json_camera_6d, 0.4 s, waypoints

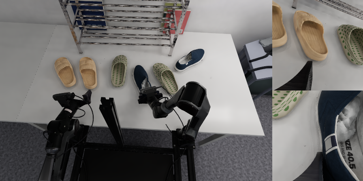R 63 14 965, -25 -42 87, 95 -27 15, 72. L -291 17 837, 18 -62 76, 94 -13 -32, 100. Camera 892, 2 -47 -88
{"right": {"position": [0.063, 0.014, 0.965], "rotation": [-0.170, -0.869, -0.464, 0.952, -0.266, 0.150], "gripper": 0.072}, "left": {"position": [-0.291, 0.017, 0.837], "rotation": [-0.299, -0.771, -0.563, 0.938, -0.129, -0.323], "gripper": 0.100}}

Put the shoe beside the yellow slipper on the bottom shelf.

{"right": {"position": [0.069, -0.038, 0.964], "rotation": [-0.174, -0.867, -0.467, 0.941, -0.286, 0.180], "gripper": 0.032}, "left": {"position": [-0.291, 0.017, 0.837], "rotation": [-0.300, -0.771, -0.563, 0.938, -0.129, -0.323], "gripper": 0.100}}
